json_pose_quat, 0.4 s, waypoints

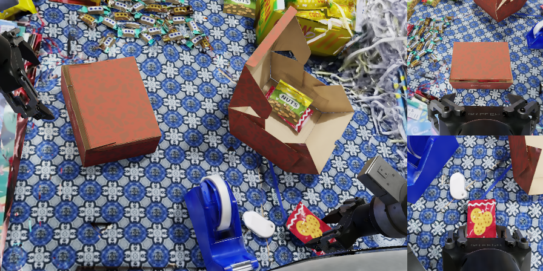R 248 -241 26, 16 16 -97, 71 -71 1, 56. L 467 220 132, 11 -51 -85, -98 -21 0, 101. Camera 7 217 855, 45 -28 -85, -13 -96 25
{"right": {"position": [0.248, -0.241, 0.026], "rotation": [0.041, -0.917, -0.382, -0.107], "gripper": 0.056}, "left": {"position": [0.467, 0.220, 0.132], "rotation": [0.171, 0.751, -0.603, 0.209], "gripper": 0.101}}

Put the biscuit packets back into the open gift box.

{"right": {"position": [0.246, -0.252, 0.121], "rotation": [0.051, -0.916, -0.381, -0.113], "gripper": 0.052}, "left": {"rotation": [0.171, 0.750, -0.604, 0.208], "gripper": 0.102}}
